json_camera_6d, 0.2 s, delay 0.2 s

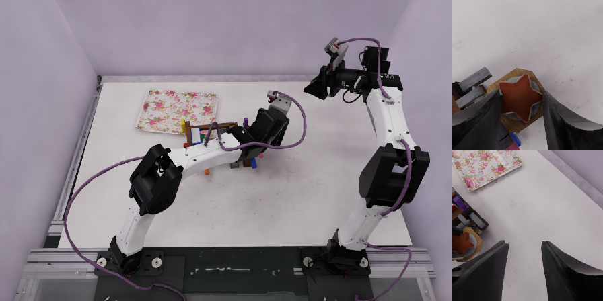R 260 -202 924, -75 -28 60, 61 -63 47, 35. L 148 -61 981, 38 -38 84, 89 38 -23, 45. Camera 952, 0 -53 -85
{"right": {"position": [0.260, -0.202, 0.924], "rotation": [-0.251, -0.724, -0.642, 0.614, -0.632, 0.473], "gripper": 0.035}, "left": {"position": [0.148, -0.061, 0.981], "rotation": [0.234, -0.844, -0.483, 0.895, 0.381, -0.232], "gripper": 0.045}}

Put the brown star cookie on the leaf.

{"right": {"position": [0.260, -0.202, 0.924], "rotation": [-0.252, -0.724, -0.642, 0.615, -0.632, 0.472], "gripper": 0.036}, "left": {"position": [0.146, -0.055, 0.989], "rotation": [0.239, -0.844, -0.480, 0.896, 0.382, -0.226], "gripper": 0.000}}
